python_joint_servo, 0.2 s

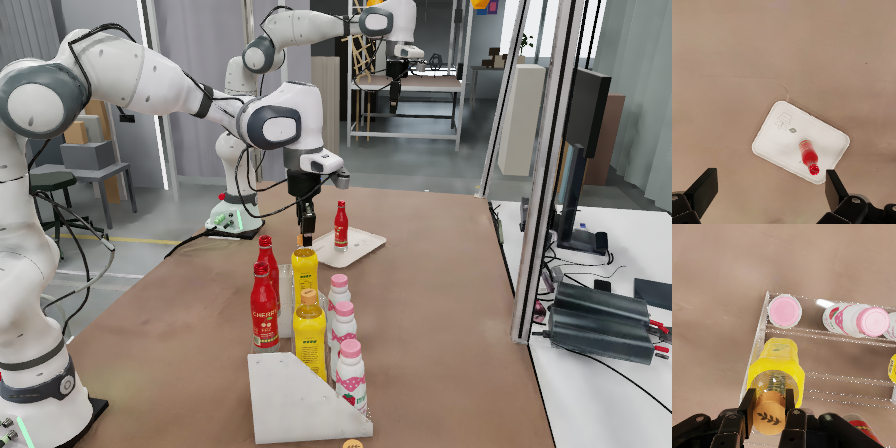R joints 21 5 20 -110 -2 114 18, 440 -148 308, 1 0 -100, 41 -91 0, 29. L joints 2 7 -3 -79 -1 83 -3, 574 525 493, -4 -4 -100, 4 -100 4, 88. Camera 712 -1128 778, -18 90 -39, 98 20 0
right.servo_j([0.372, 0.087, 0.344, -1.919, -0.038, 1.998, 0.317])
right.gripper.move(0.029)
left.servo_j([0.032, 0.121, -0.048, -1.373, -0.026, 1.449, -0.046])
left.gripper.move(0.088)

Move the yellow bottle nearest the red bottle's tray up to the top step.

right.servo_j([0.359, 0.081, 0.336, -1.757, -0.025, 1.826, 0.283])
right.gripper.move(0.000)
